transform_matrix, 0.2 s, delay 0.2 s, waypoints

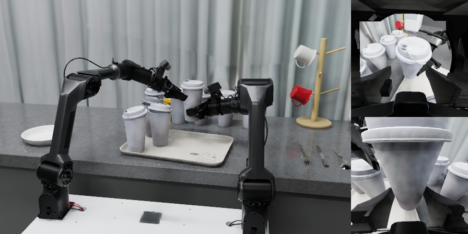R 437 -69 118, 37 90 -23, 92 -38 1, 65. L 432 -14 182, 27 -85 -45, -95 -32 3, 92. Camera -910 -228 513, 94 16 -30, 17 -99 0
right matrix: 0.081 0.925 0.372 0.437 0.211 -0.380 0.900 -0.069 0.974 0.005 -0.226 0.118; gripper: 0.065
left matrix: 0.173 -0.948 0.269 0.432 -0.420 -0.318 -0.850 -0.014 0.891 0.034 -0.453 0.182; gripper: 0.092

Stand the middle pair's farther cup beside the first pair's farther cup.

right matrix: 0.079 0.927 0.367 0.437 0.218 -0.375 0.901 -0.069 0.973 0.009 -0.231 0.119; gripper: 0.061
left matrix: 0.111 -0.967 0.228 0.438 -0.420 -0.254 -0.871 -0.052 0.901 0.001 -0.435 0.179; gripper: 0.093
